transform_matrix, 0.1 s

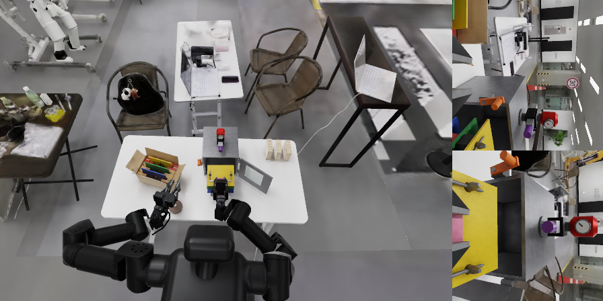R 486 -8 203, 93 7 -37, 8 -100 0, 30. L 439 221 228, 96 -24 -11, -24 -97 0, 29. Camera -106 -48 1380, 56 2 -83, 6 -100 2
right matrix: 0.368 0.079 0.927 0.486 0.029 -0.997 0.073 -0.008 0.929 0.000 -0.369 0.203; gripper: 0.030
left matrix: 0.104 -0.244 0.964 0.439 -0.026 -0.970 -0.243 0.221 0.994 0.001 -0.107 0.228; gripper: 0.029

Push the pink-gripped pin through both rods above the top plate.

right matrix: 0.368 0.079 0.926 0.492 0.028 -0.997 0.073 -0.007 0.929 -0.001 -0.370 0.203; gripper: 0.018
